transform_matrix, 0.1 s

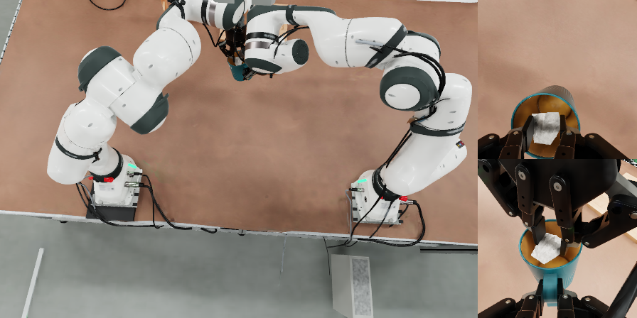R 395 18 208, 37 42 -83, 74 -67 0, 18. L 436 61 220, -12 -6 -99, 36 -93 1, 34. Camera -276 13 1204, 29 2 -96, 7 -100 0
right matrix: 0.552 0.745 0.375 0.395 0.614 -0.667 0.422 0.018 0.564 -0.002 -0.826 0.208; gripper: 0.018
left matrix: 0.923 0.363 -0.124 0.436 0.358 -0.932 -0.062 0.061 -0.138 0.013 -0.990 0.220; gripper: 0.034

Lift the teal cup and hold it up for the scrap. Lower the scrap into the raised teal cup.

right matrix: 0.551 0.746 0.375 0.395 0.615 -0.666 0.422 0.018 0.565 -0.002 -0.825 0.208; gripper: 0.000
left matrix: 0.925 0.361 -0.118 0.437 0.357 -0.932 -0.059 0.063 -0.131 0.012 -0.991 0.216; gripper: 0.000
